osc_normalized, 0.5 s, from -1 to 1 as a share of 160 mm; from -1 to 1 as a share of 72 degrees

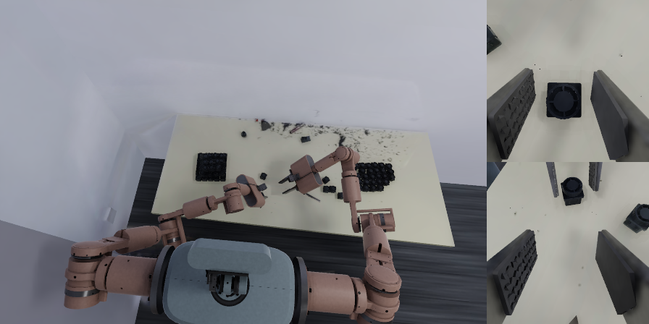R 443 -198 85, -22 60 -77, 94 34 0, 47. L 417 -100 44, 25 -43 -87, -87 -50 -1, 43. Camera -10 -23 1293, 43 2 -90, 8 -100 1

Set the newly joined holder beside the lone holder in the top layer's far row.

[0.000, 0.000, 0.000, 0.000, 0.000, 0.000, -0.17, 0.014, -0.029, -0.056, 0.000, 0.000, 0.000, 0.07]
